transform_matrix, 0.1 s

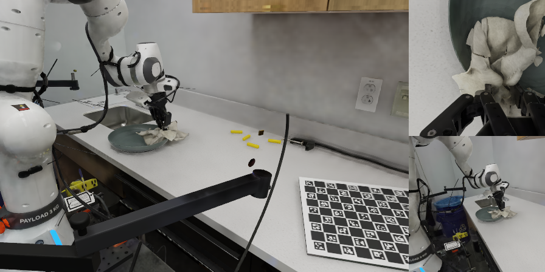R 542 186 59, 13 -2 -99, 14 99 0, 32. Camera -133 -690 484, 67 64 -38, 69 -72 0
matrix: -0.981 0.137 0.134 0.542 0.136 0.991 -0.016 0.186 -0.135 0.003 -0.991 0.059; gripper: 0.032

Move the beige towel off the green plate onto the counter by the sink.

matrix: -0.985 0.137 0.110 0.538 0.136 0.991 -0.017 0.187 -0.111 -0.002 -0.994 0.059; gripper: 0.000
